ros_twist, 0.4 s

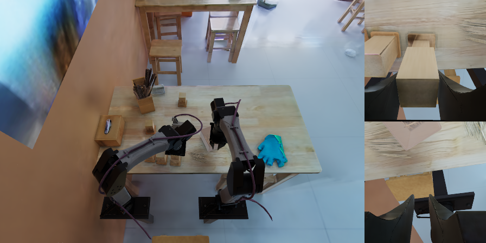R 243 -195 153, 5 -2 -100, -17 -99 1, 20. L 230 -2 106, 32 0 -95, -9 -100 -3, 43. Camera -126 -45 990, 52 1 -86, 0 -100 -1

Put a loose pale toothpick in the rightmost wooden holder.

right_twist: {linear: {x: 0.000, y: 0.000, z: 0.000}, angular: {x: 0.00, y: 0.00, z: 0.00}}
right_gripper: {position: 0.020}
left_twist: {linear: {x: -0.001, y: 0.000, z: -0.024}, angular: {x: 0.06, y: 0.06, z: 0.00}}
left_gripper: {position: 0.026}
